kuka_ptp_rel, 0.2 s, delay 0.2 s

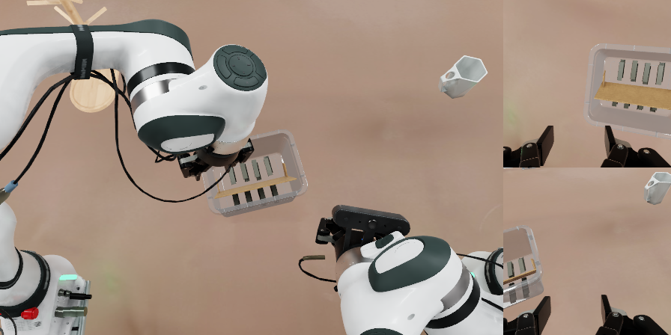R joints 112 -16 -14 -152 -48 112 137, 104 -170 223, 65 -11 -75, -17 -99 0, 60. L joints 63 7 -131 -125 9 109 -92, 195 108 268, -1 19 -98, 32 -93 -19, 60. Camera -93 20 1037, 36 1 -93, -1 -100 -1

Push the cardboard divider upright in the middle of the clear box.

R: GRIP(60.2)
L: PTP_REL {A1 2.43, A2 7.00, A3 -1.97, A4 -0.36, A5 2.55, A6 -5.87, A7 -3.39}
L: GRIP(60.3)
